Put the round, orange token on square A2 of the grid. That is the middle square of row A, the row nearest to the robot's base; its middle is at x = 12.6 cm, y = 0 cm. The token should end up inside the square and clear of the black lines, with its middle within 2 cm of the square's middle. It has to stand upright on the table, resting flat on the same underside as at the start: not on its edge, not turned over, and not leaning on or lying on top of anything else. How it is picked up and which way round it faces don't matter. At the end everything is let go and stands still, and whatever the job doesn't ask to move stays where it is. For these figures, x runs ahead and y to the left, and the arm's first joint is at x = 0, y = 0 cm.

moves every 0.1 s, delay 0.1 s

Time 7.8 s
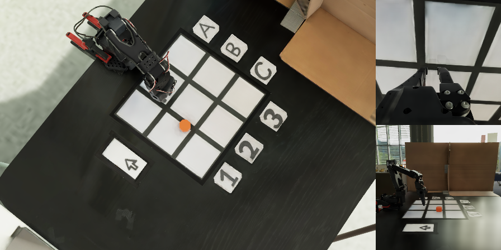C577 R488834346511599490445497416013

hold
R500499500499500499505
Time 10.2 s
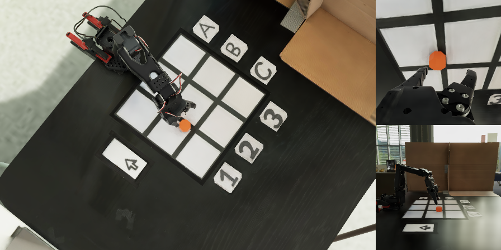C577 R497829328518596479431497427055

hold
hold
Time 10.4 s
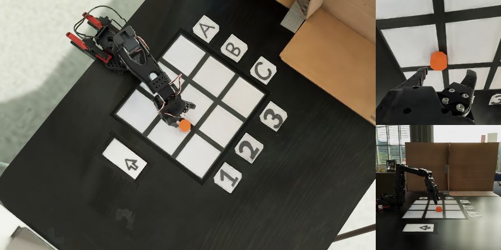C577 R497829328518596479431497428055

hold
R501509498503500502500
R502517496505500504500
R503518495505500504500
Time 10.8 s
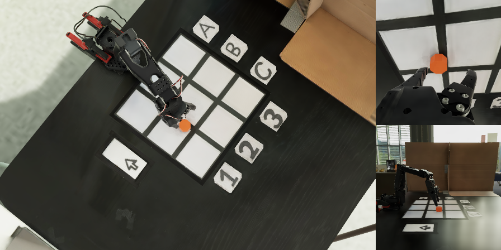C577 R497832327515597482431498428055

R503515495505500504500
R502510497503500502500
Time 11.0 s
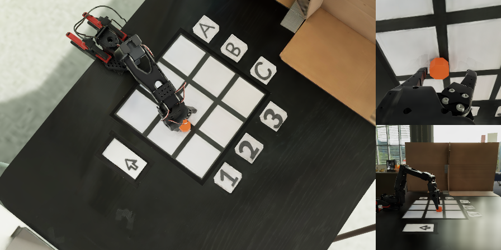C577 R498836326513598485431498428055

R501506499
R500504499
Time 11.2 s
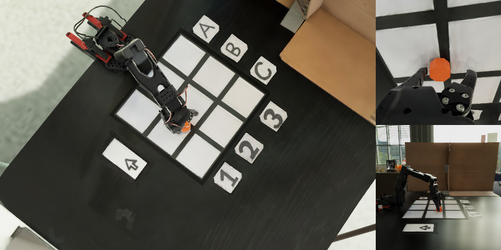C577 R499838325512598487431499428055

R500503500
R500501500500500500467
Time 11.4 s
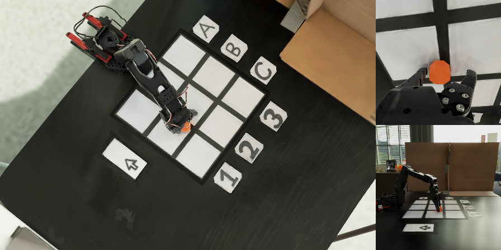C577 R499839325511599487431499428055

R499501500501500501467
R499501500501500501478
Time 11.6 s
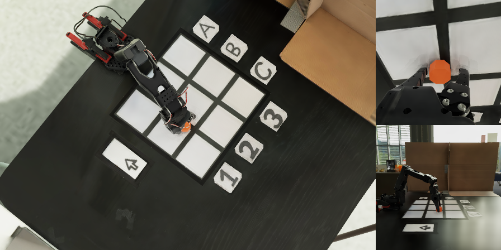C577 R499838325512598487431499428037

R499502501501499501494
R499502502501500501495
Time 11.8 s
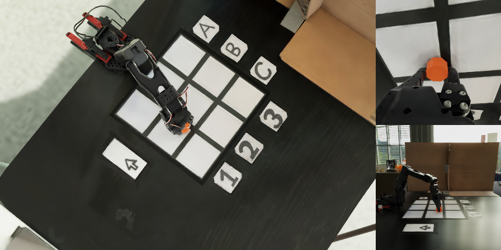C577 R499838325512598486431498428028

R499502501501500501495
R499501500501500501495
R499501501501500501505
R499502501
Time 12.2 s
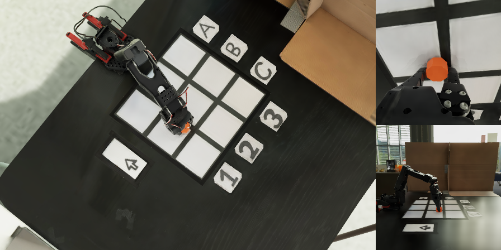C577 R499838325512598486431498428028

hold
hold
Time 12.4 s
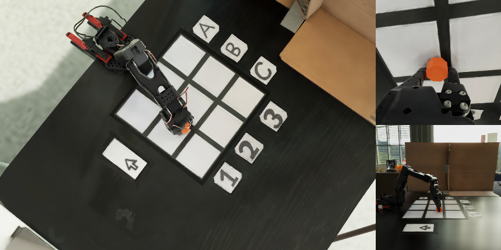C577 R499838324512598486431498428028

hold
hold
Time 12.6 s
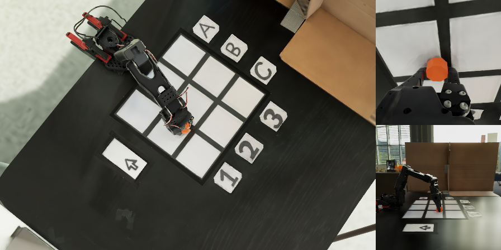C577 R499838324512598486431498428028

R499494503
R497489505500500500500
R493486516499498499500
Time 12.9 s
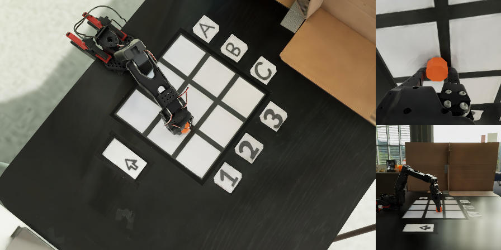C577 R499838325511599487431499428028

R489486526498496499500
R488489532497494498500
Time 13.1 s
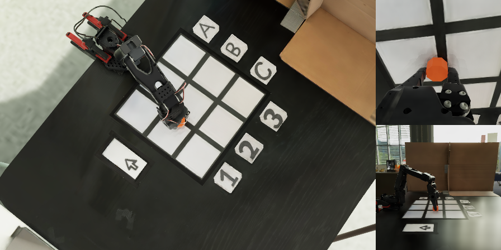C577 R495836330509599490431499428028

R487493535497494498500
R486496537498492498500
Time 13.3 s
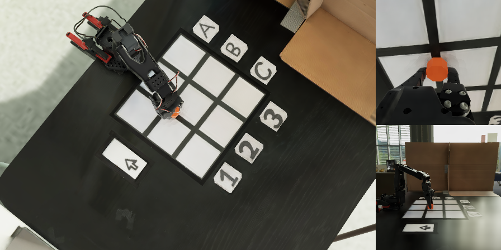C577 R491835337509599490433499426028

R486497537497490498500
R488500534497489498500
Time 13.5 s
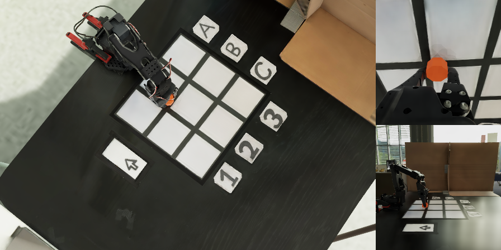C577 R488835345510599490437499423028

R489502530498489498500
R493506521498492498500
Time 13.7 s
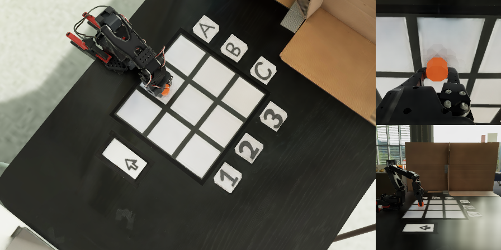C577 R485835352512599490442498418028

R496509513498494498500
R500506506498496498500
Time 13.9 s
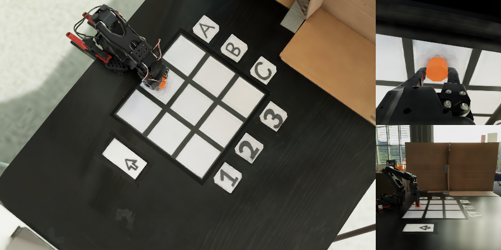C577 R483837356511599492446499416028

R503503501498498497500
R503502501498498498500
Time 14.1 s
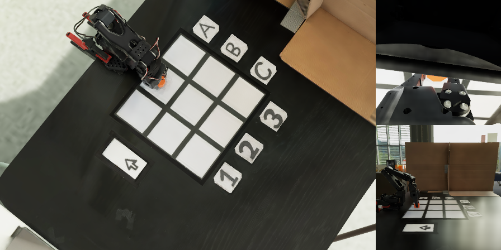C577 R483838357512599491447498415028

R502501501
hold
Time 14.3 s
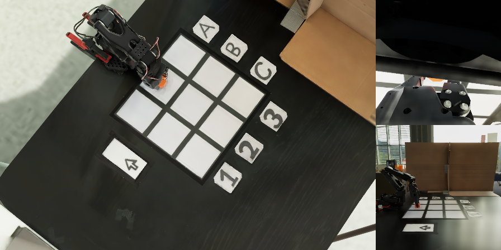C577 R483838356513599490448498415028

hold
hold
hold
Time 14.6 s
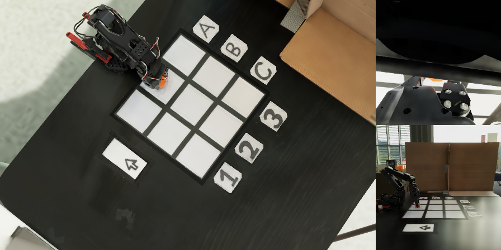C577 R483838356514599489448498415028

hold
hold
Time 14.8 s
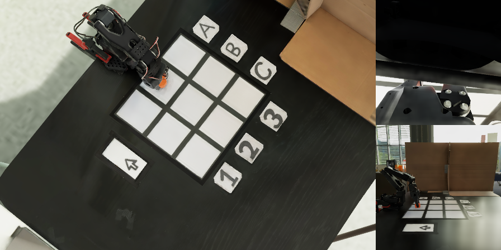C577 R484838356515598489448498414028

R500501500500499500517
R499501500500500500517
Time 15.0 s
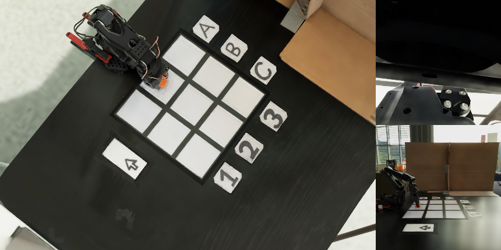C577 R484838356515598488449498414030

R498495500501501501516
R499489497500503500507
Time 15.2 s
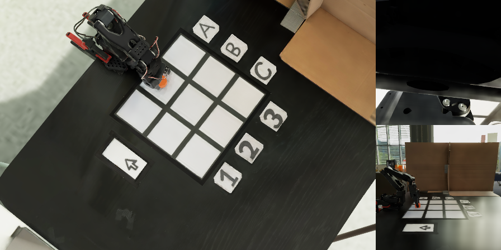C577 R483839357514598489449498414043

R500476496496503495500
R500465496492502491500
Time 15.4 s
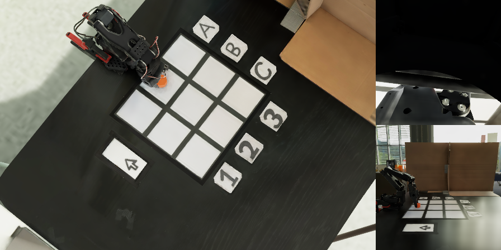C577 R482837358511599492449499414047

R500465497490502488500
R499468498489502487500
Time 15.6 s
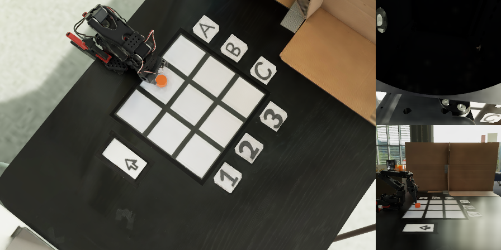C577 R481831358517598487448497414047

R500480497493502492500
R501491496496502496500
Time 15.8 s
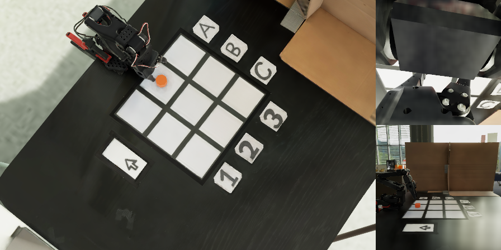C577 R481826358523596482448496415047

R501495497498501498500
R501495497498501498500
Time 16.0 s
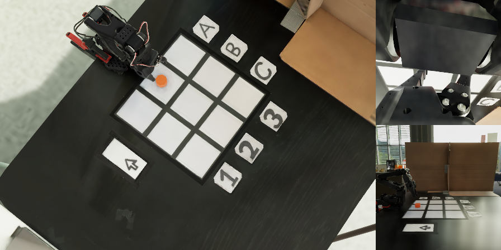C577 R481825358524595481448496415047

R501495497498502497500
R501495497498502497500
R500497498
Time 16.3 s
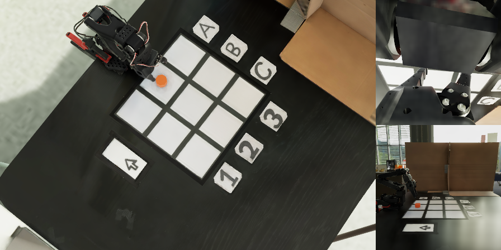C577 R481825358525595480447496415047

R500498499
hold
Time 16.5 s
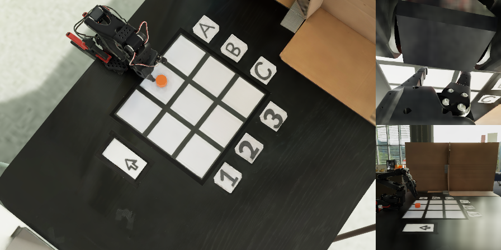C577 R481824357525595479447496416047

hold
hold
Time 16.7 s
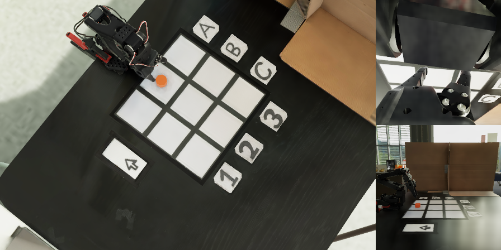C577 R482824357525594479447496416047

hold
hold
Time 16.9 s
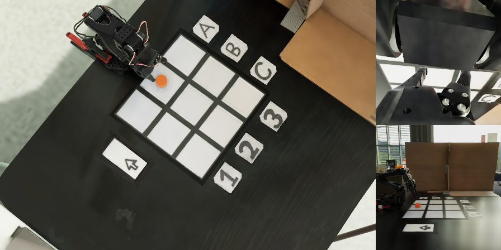C577 R481824357525594479446496416047

hold
hold
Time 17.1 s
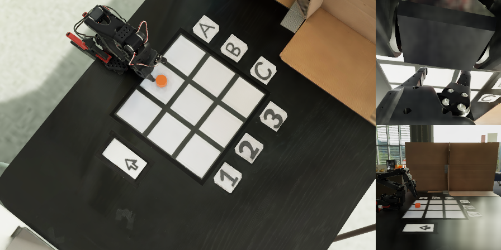C577 R482824357526594479446496416047

hold
hold
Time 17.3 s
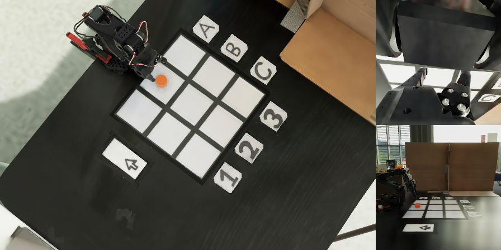C577 R482824357526594479446496416047

hold
hold
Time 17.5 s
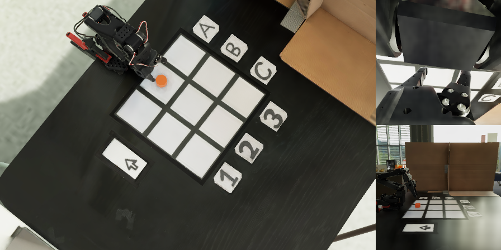C577 R482824357526594479446496416047

hold
hold
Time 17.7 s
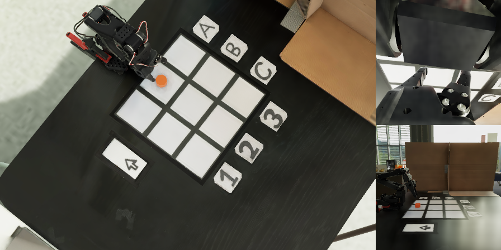C577 R482824357526594479446496416047

done
